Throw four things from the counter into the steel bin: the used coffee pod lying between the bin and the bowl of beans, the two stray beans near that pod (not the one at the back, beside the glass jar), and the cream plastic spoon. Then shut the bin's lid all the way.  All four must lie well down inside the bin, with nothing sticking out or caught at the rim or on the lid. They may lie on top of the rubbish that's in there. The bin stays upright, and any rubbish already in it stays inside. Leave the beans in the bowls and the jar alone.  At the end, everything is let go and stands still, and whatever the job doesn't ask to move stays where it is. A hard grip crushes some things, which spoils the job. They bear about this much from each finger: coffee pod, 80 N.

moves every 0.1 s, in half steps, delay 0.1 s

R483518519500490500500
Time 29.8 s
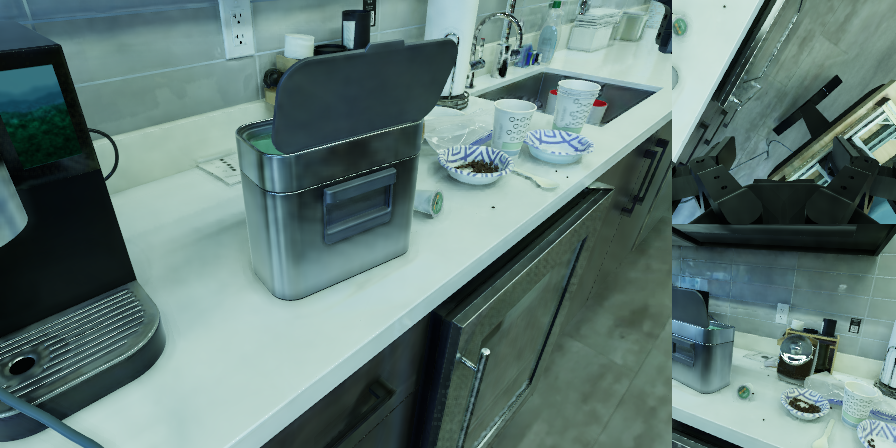C533 R592525362501600500597499477085

R465536539501478502500
R438566565499462503500
R425580578499454505500
R416594587498448504495
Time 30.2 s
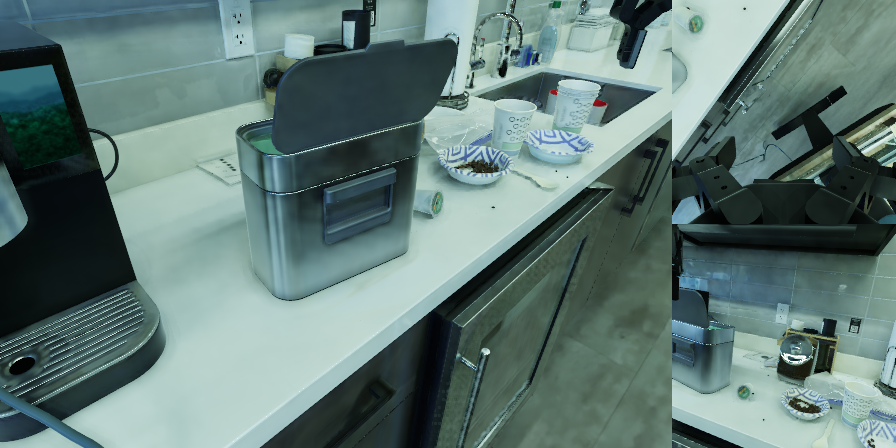C533 R583534372499600500600501496085

R416594587499448505495
R415594586499448503494
R415594586499448505500
R415594586500448504500
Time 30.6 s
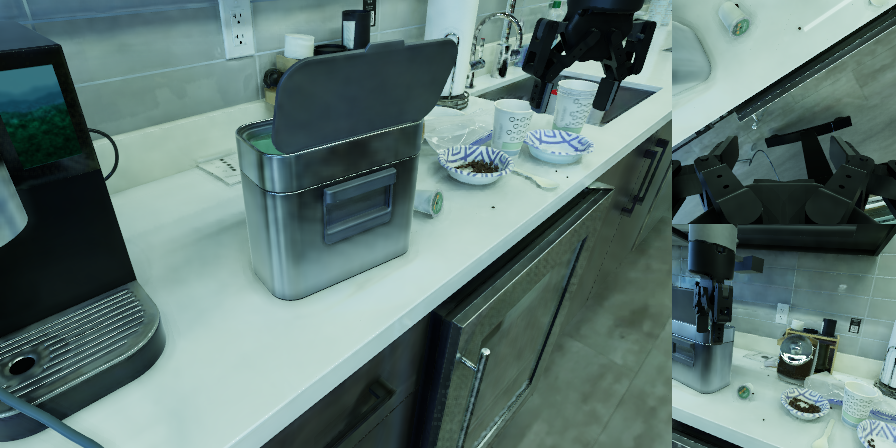C533 R568550388497600500596503528079

R416594587499448505500
R415594586499448503500
R415594586498448504500
R417594585500448504494
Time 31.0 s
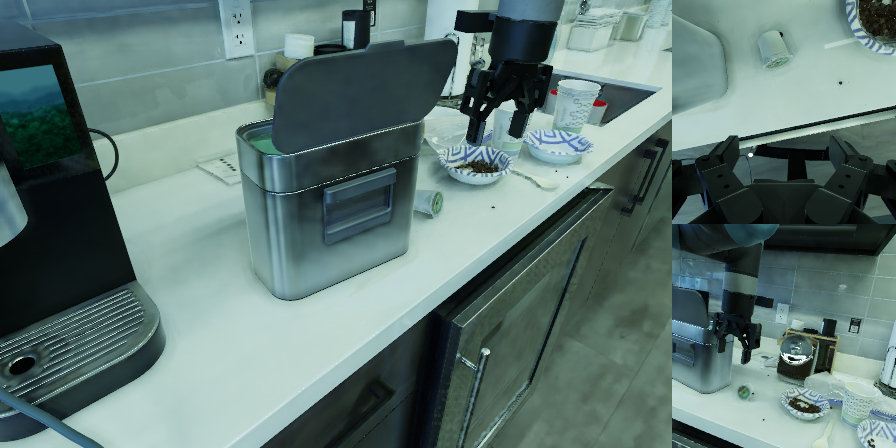C533 R553567404494600498582506557079

R418594586499448505494
R431580572500456504493
R442566559499464503500
R468538528498482501500
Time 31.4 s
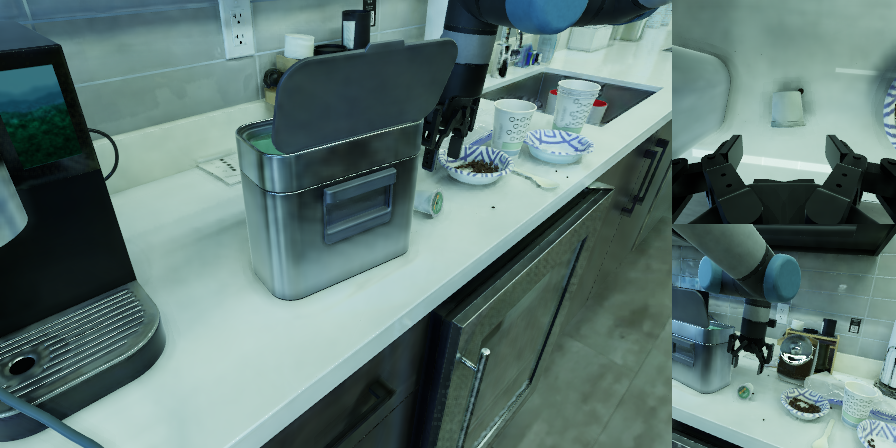C533 R541581418492600497562508578072

R485518511498492501500
R498504497
hold
hold
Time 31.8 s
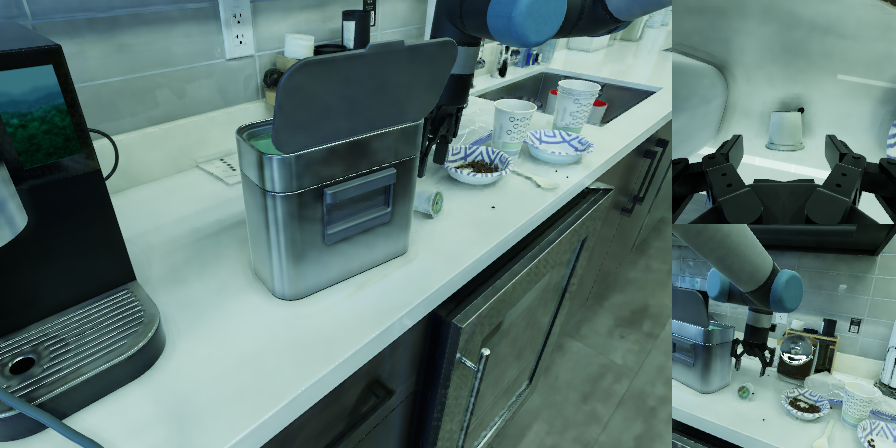C533 R539583420492600496560508580072

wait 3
R501526497
R500550496
R500566496499502498500
R498564497
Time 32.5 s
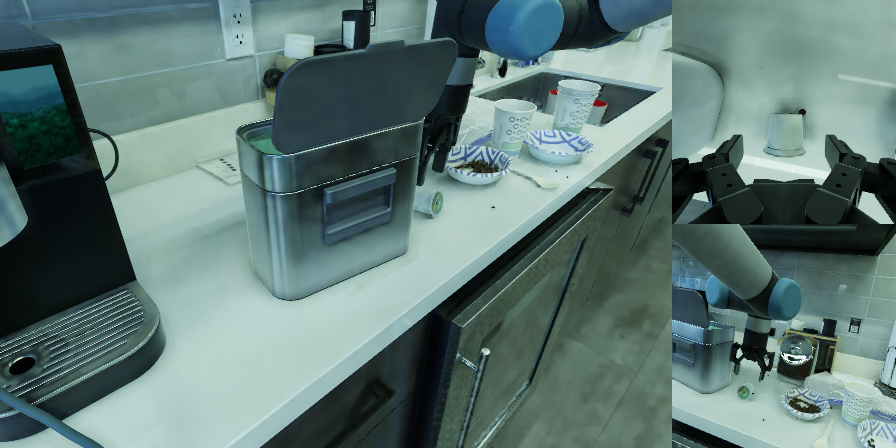C533 R539590419492600496560508580072

R498552497
R499542498
R499522498
R502512499
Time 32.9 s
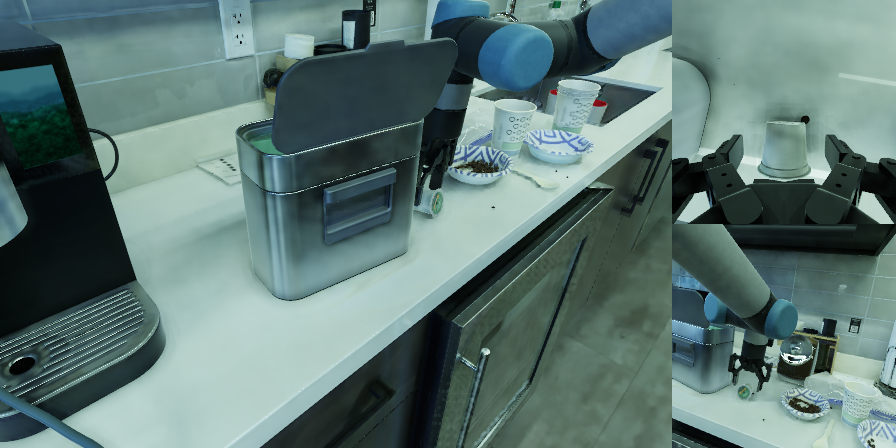C533 R538597419492600495560508579072

hold
hold
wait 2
R500502500500502500460
R500502500500502500460
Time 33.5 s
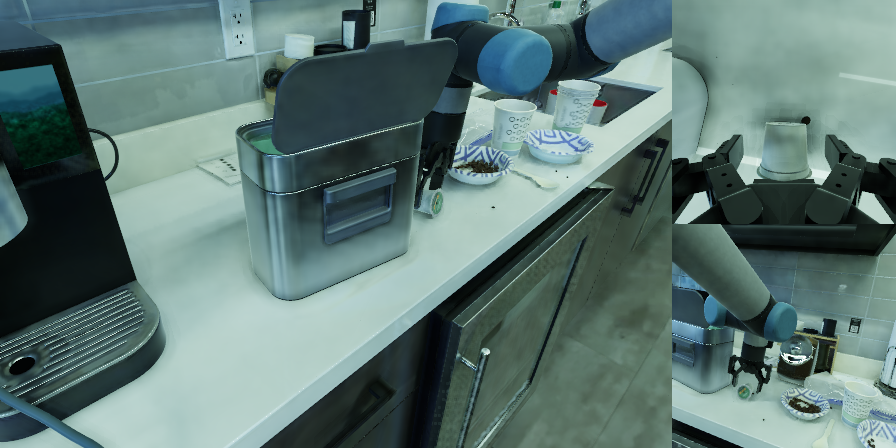C533 R538597419493600495561508579072

R500500500500500500460
R500500500500498500460
R500500500500500500460
R500500500500500500467
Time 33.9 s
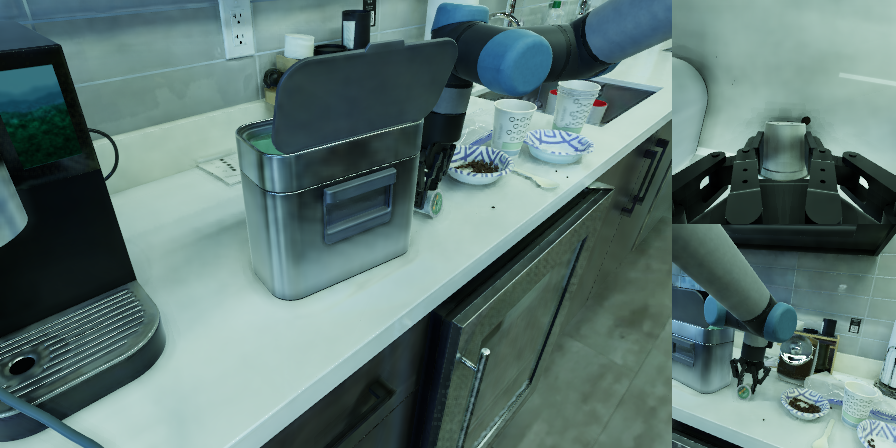C533 R538598419493600495560508579033

R500500500500502500467
R500500500500500500467
R500470500500504500490
R500438500
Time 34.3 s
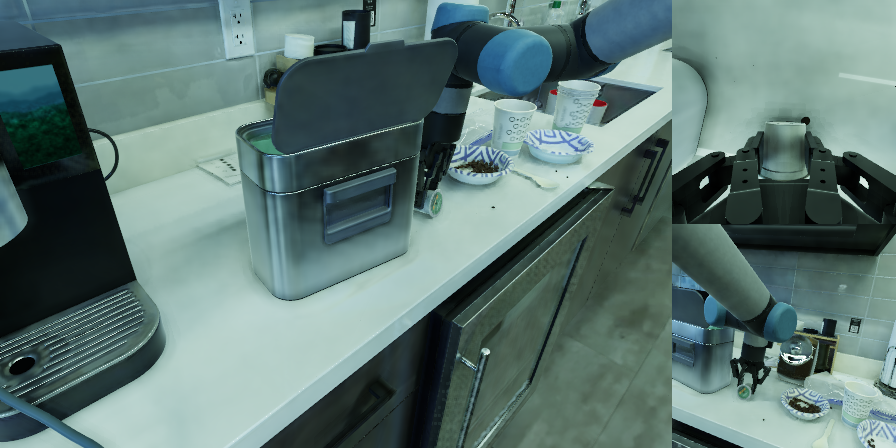C533 R538597419493600495561508579033

R500390500501508497490
R501364502502510496490
R499344503503512498490
R499342503503512498490
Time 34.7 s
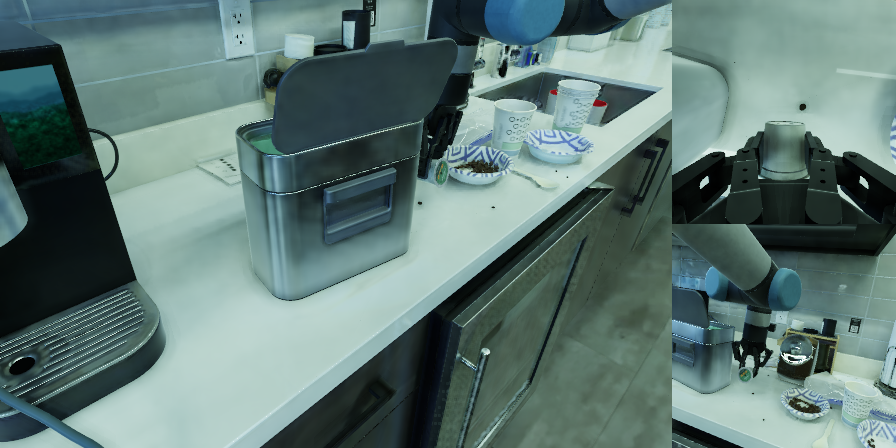C533 R539576419494600496565507575033

R491340496503512498490
R484342488502512496490
R460354470503512498490
R440366456503514498490
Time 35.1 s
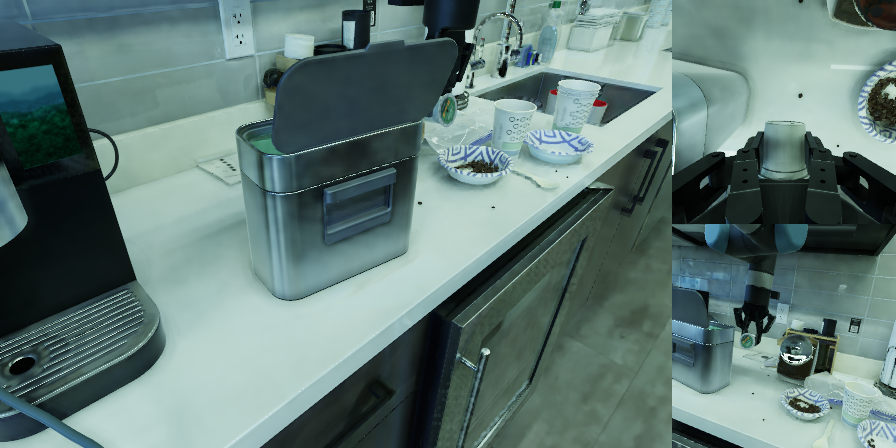C533 R536550417496600497571505571033

R411400434503514498490
R397426421502514496490
R384464410502512496490
R383482408502512496490
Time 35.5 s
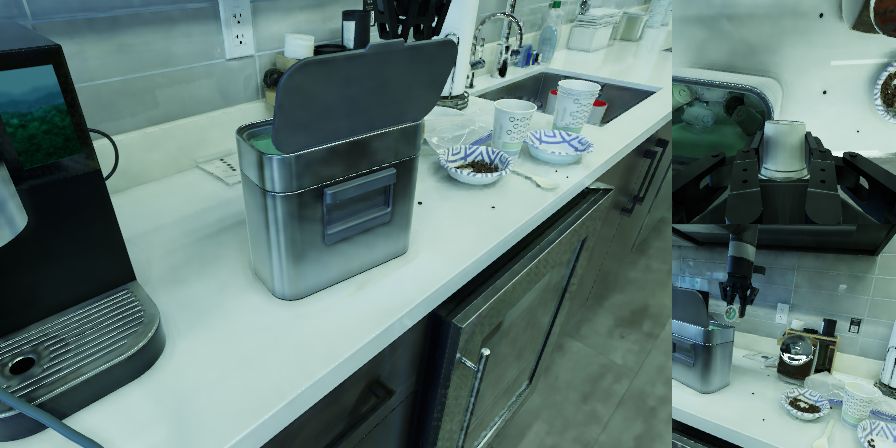C533 R519536404498600498577503564033

R381500409502512496490
R381502409501512497490
R399504424502510499490
R417502437502508499490
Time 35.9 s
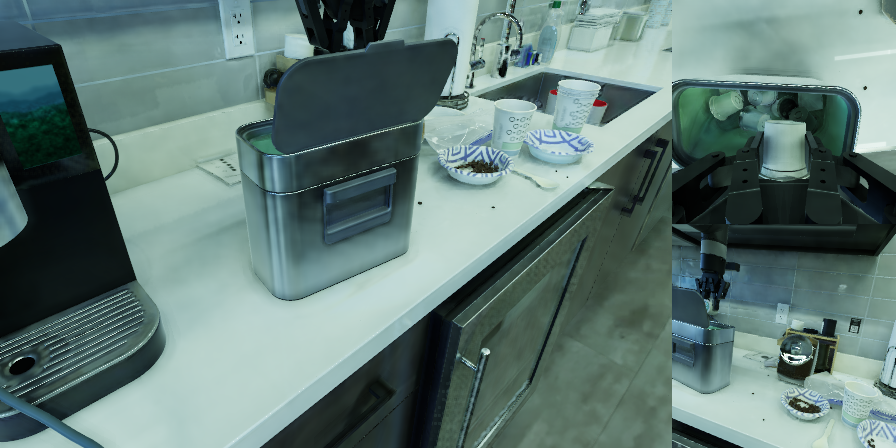C533 R498537388500600499581501559033

R455500466
R479498484
hold
hold
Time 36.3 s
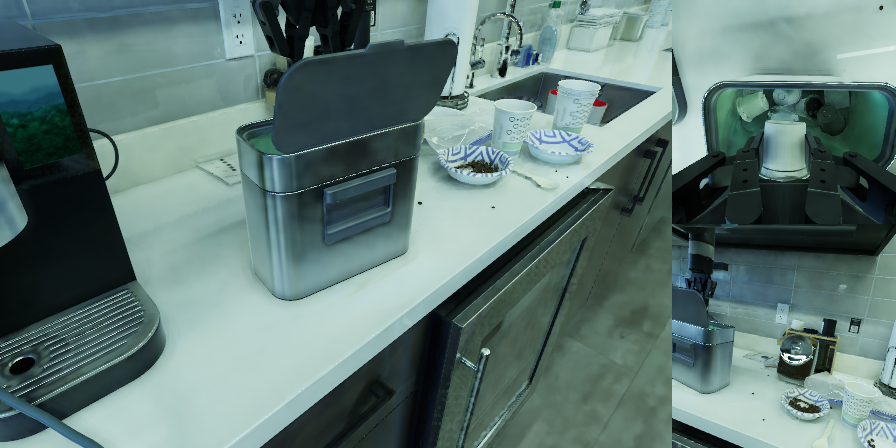C533 R493537384500600500582500557033

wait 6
R499524498
R501552497
R500596496
R501616495
R500612493500502500490
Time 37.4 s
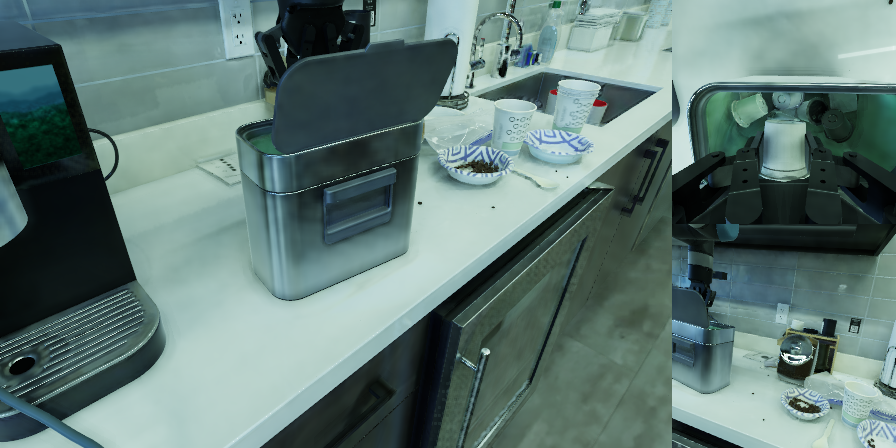C533 R492551383500600500582500557033

R501594495
R501554497500502500525
R501526497500500500525
R500506500499500498525
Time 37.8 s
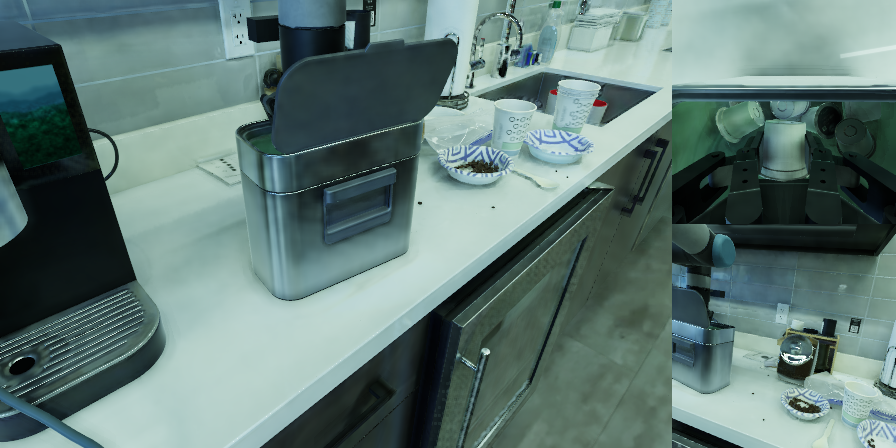C533 R492562383500600500583500556039

R502504499499500498519
R502504499499500498508
R502504499
hold
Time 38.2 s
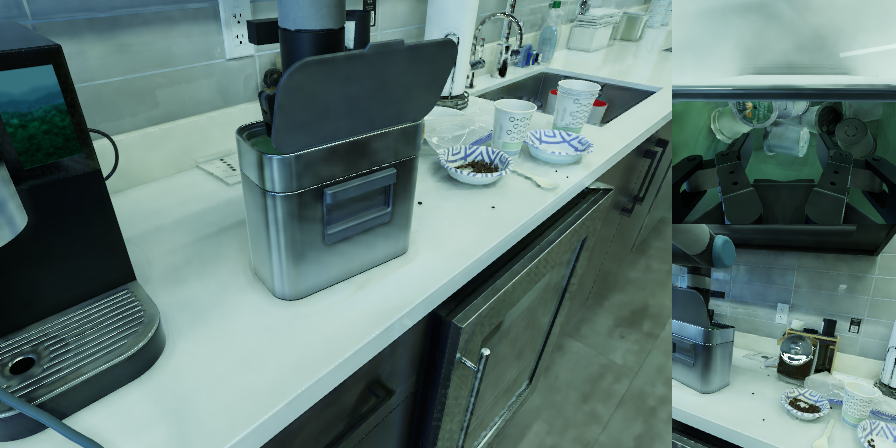C533 R493562382500600500583500556058

hold
R500466500
R500432500
R514394508
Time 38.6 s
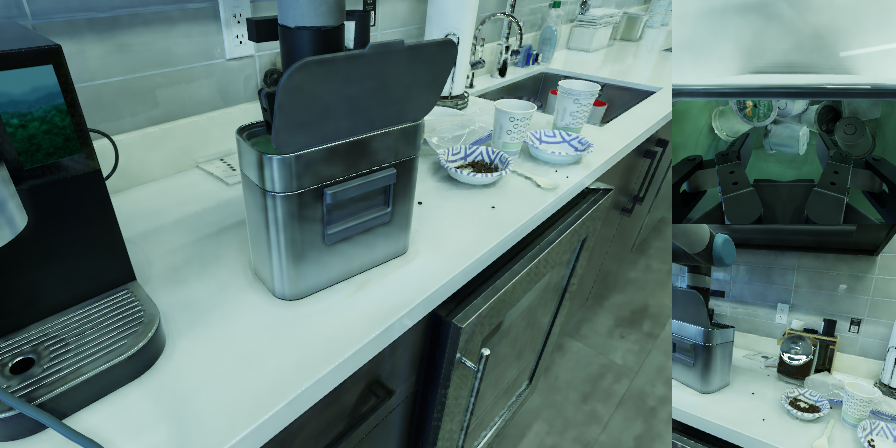C533 R493557382501600500583500556058

R531384517
R576410539501500502495
R608446555501500502495
R637480569501500502491
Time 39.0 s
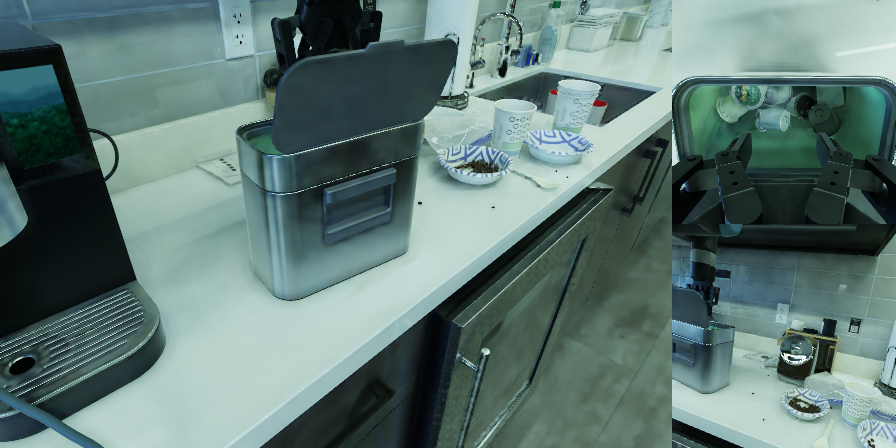C533 R504542388501600500583500556053

R640488571501500502495
R645496571500500500491
R645498571500500500495
R640514571500500500491
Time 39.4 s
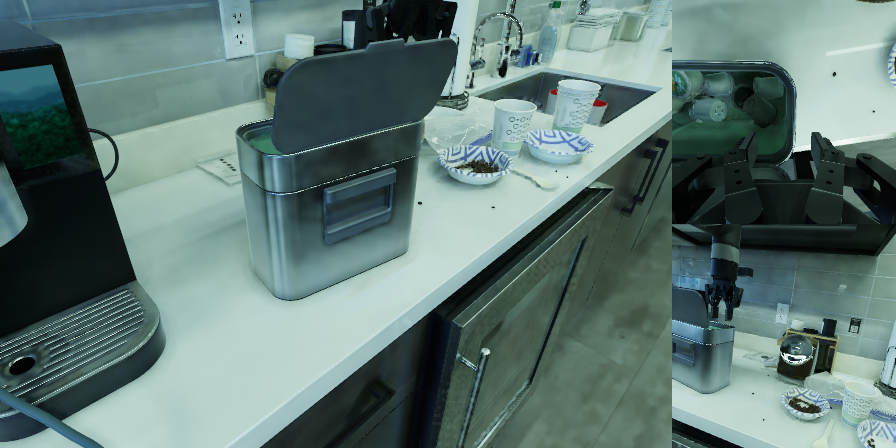C533 R529542401501600499582500557044

R639528570501500502495
R629558564501500502490
R622576559501500502494
R602606550500502500489
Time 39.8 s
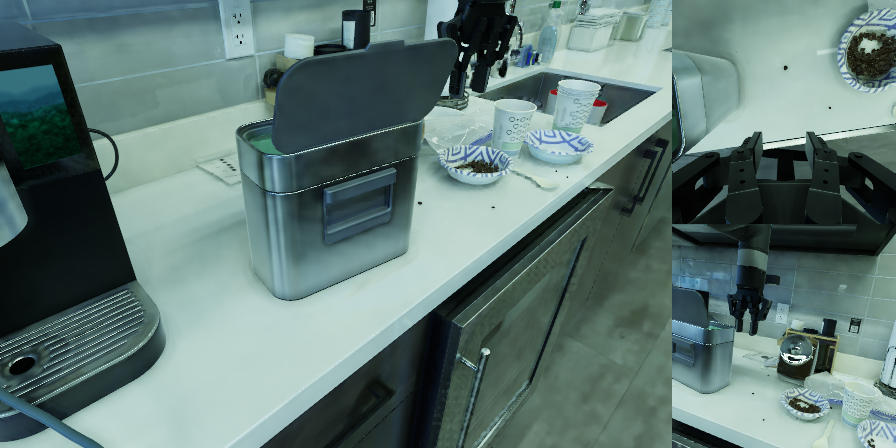C533 R552551413500600500582500557034

R588620544500502500494
R565640532500500500491
R552648526500500500495
R540650518500500500492
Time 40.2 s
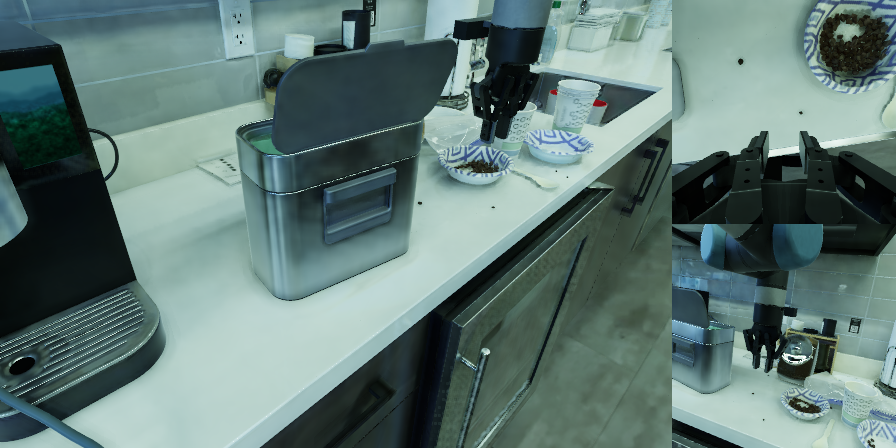C533 R565574420500600500582500557025

R535648517498500501495
R524620509
R512596505
R504556500
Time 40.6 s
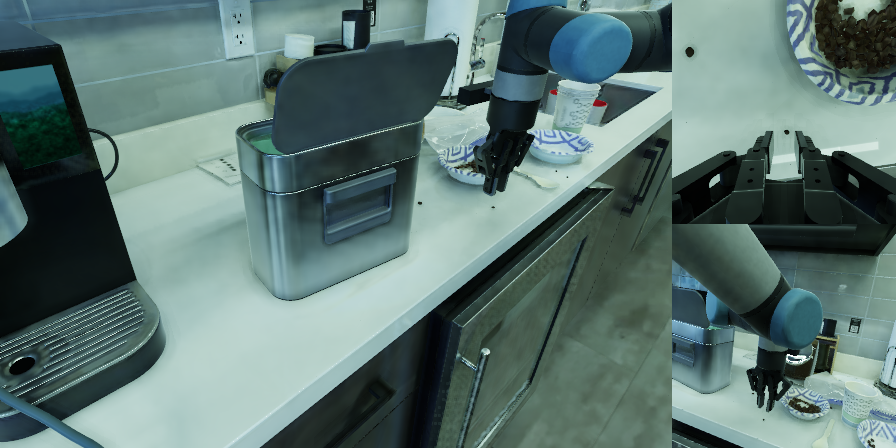C533 R570596422500600500582500557020

R504538500
R503516498
R502510499
hold
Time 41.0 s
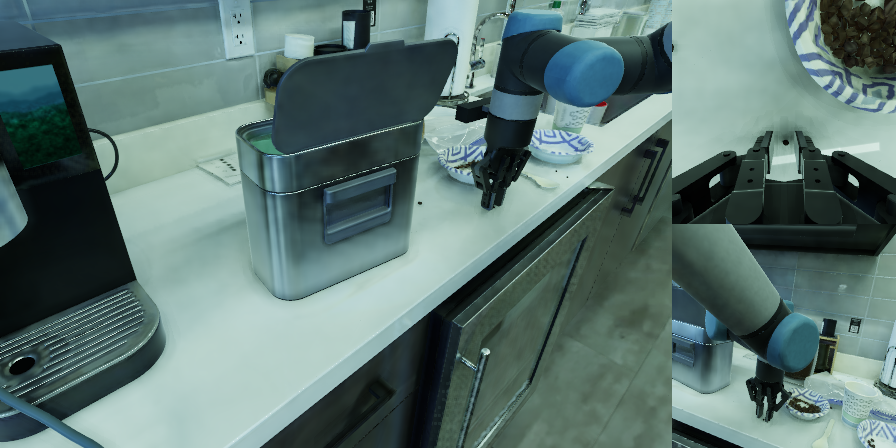C533 R570600422500600500582500557020

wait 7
R502502499
hold
hold
R501500502500500500480
R501500502500502500480
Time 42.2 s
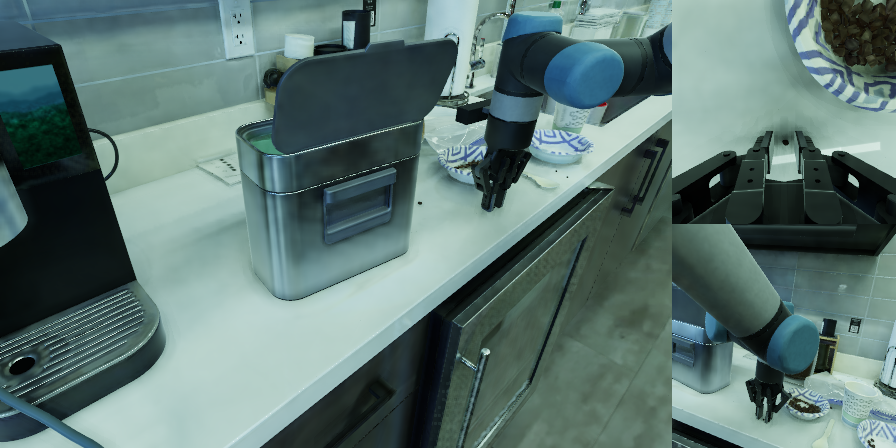C533 R570601422500600500582501557020

R500500500500502500480
R498500501500500500494
R500500500500500500494
R500500500500500500494
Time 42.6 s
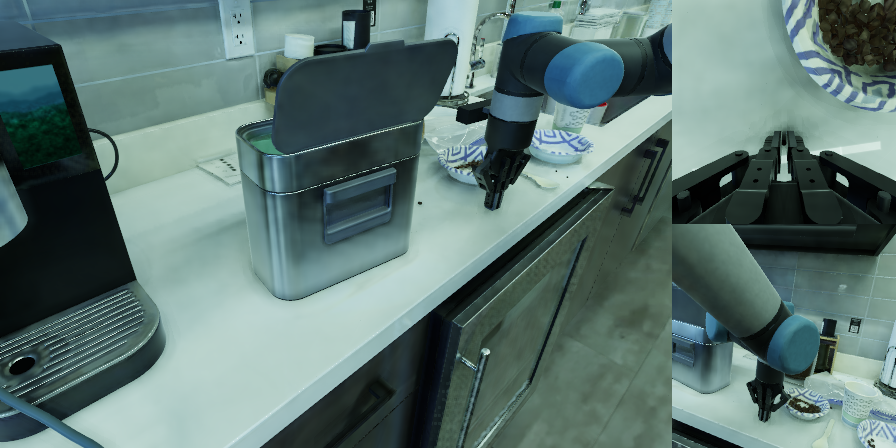C533 R570601422500600500583500556005

hold
hold
hold
R497468499
R496436498
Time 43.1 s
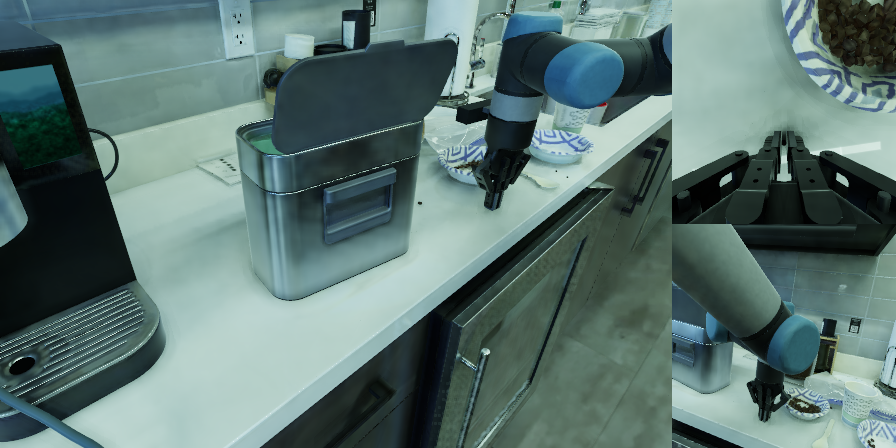C533 R570600422500600499583501556005

R482390492
R467368487
R450352481
R445352476
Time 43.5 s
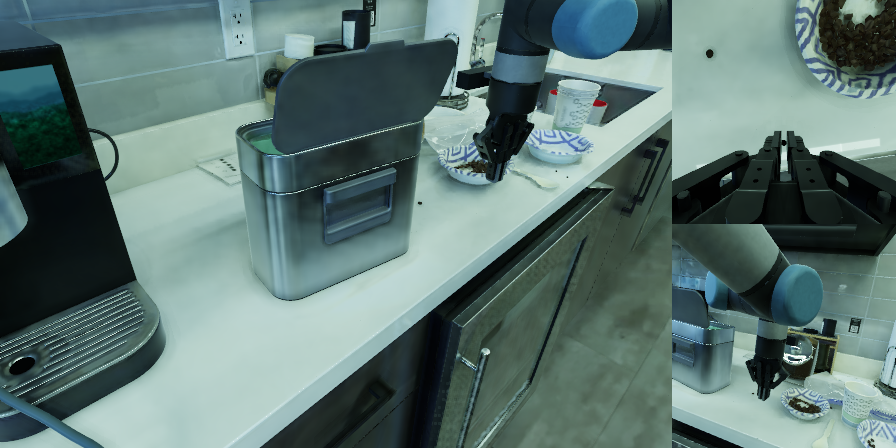C533 R566580419500600499583501556005

R433358472
R424362468
R408378461
R400388454
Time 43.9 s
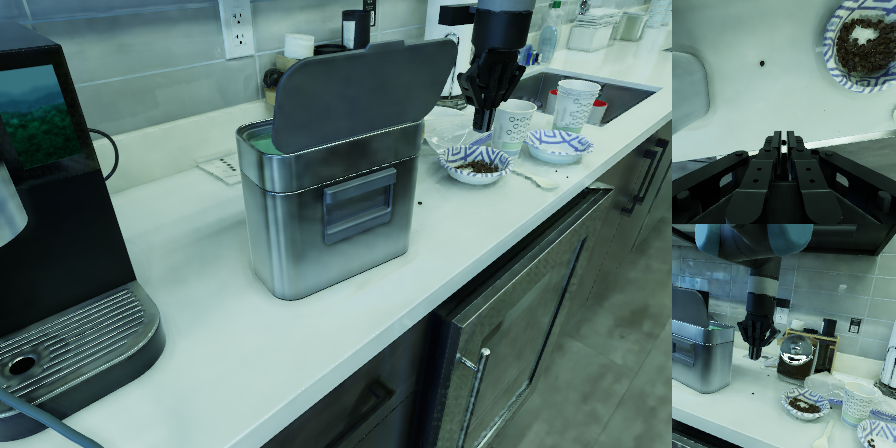C533 R553556413500600499583501556005

R384410447
R378424444
R368450440
R365466437
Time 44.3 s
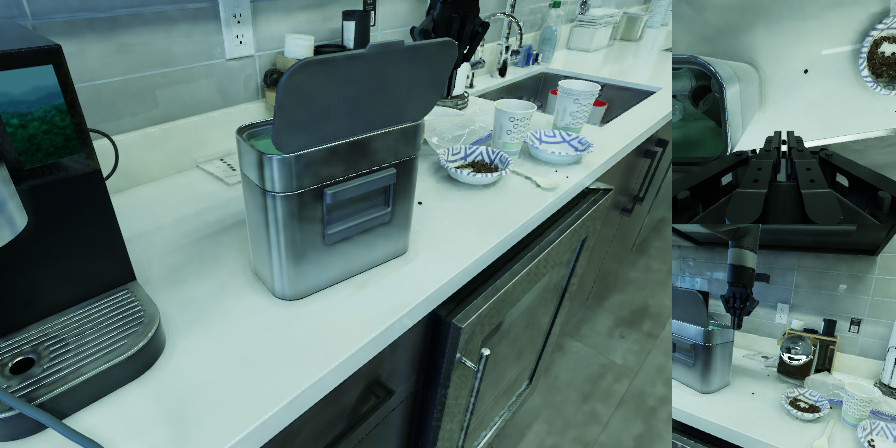C533 R532543403500600499583501556005

R366492439
R371510440
R406556457
R435588471
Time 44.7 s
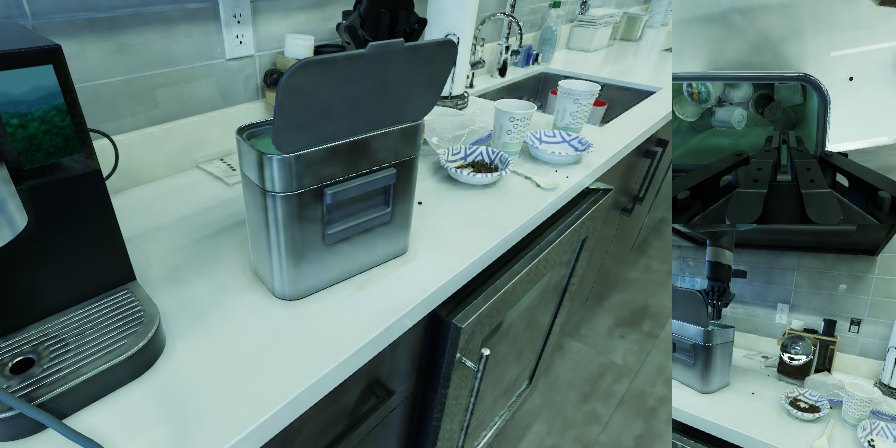C533 R509545393500600499583501556005

R472602488
R485594495
R497556499500498500515
R498524501500498500515
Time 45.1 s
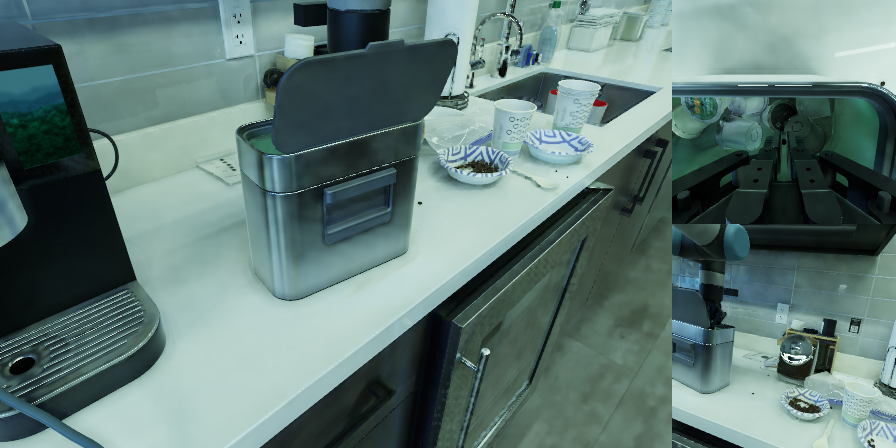C533 R506562391500600499583501556005

R498498501502498499515
R498500501502500499506
hold
hold
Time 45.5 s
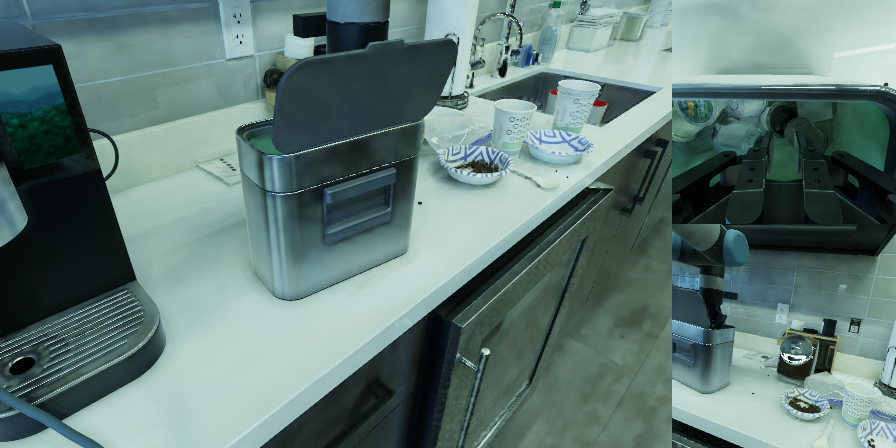C533 R506562391500600500583500556020

hold
hold
R500468500
R500438500
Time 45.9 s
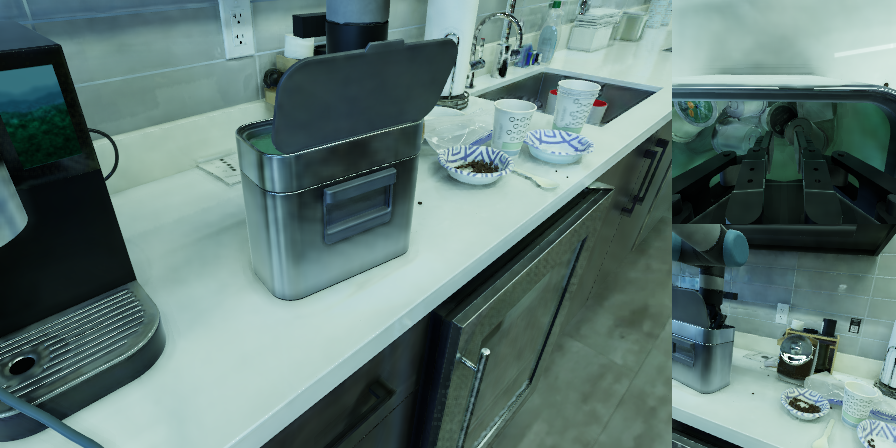C533 R506561391500600500583500556020

R503396505
R506376510
R527388540
R546418564
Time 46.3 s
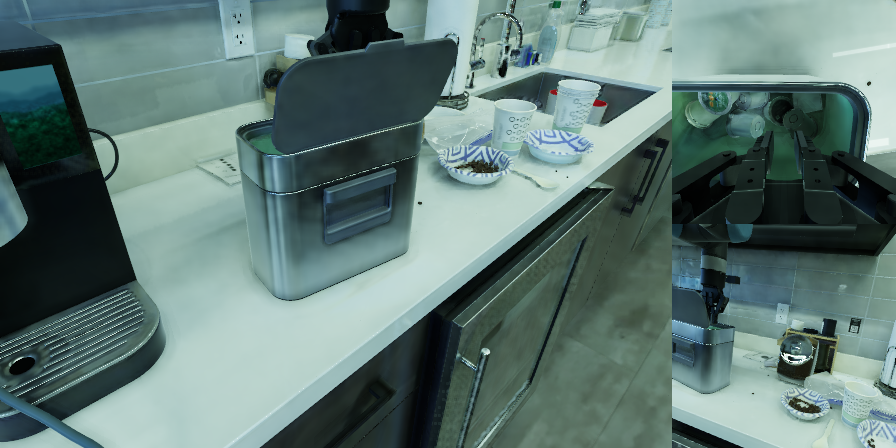C533 R506542393500600500582500557020

R571466595
R580496606
R586538610
R582558603
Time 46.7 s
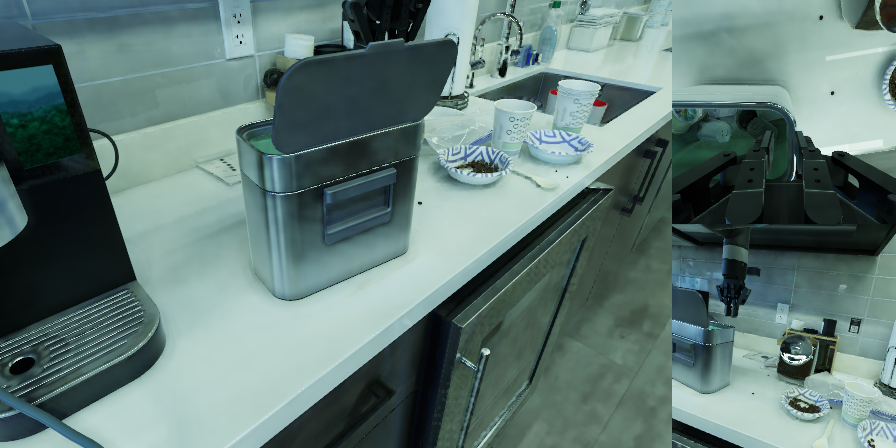C533 R520540411500600500582500557020

R573592583
R566610566
R551632540
R543638526
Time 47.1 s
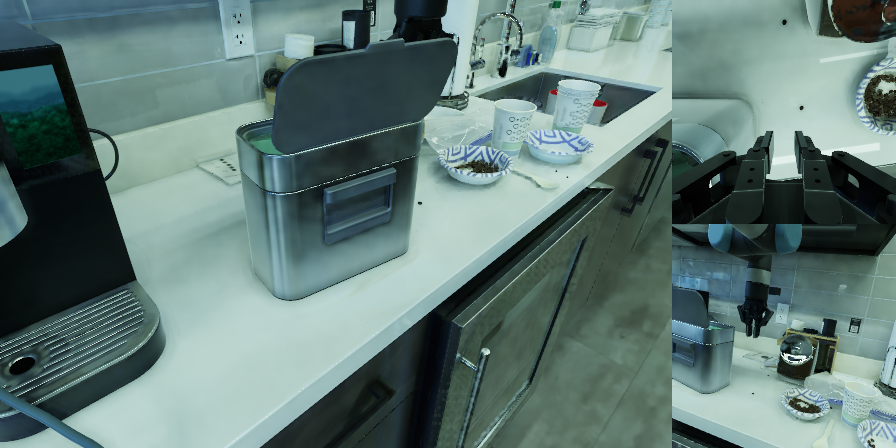C533 R531558424500600500582500557020

R531644510
R528644505
R523638500
R521630500
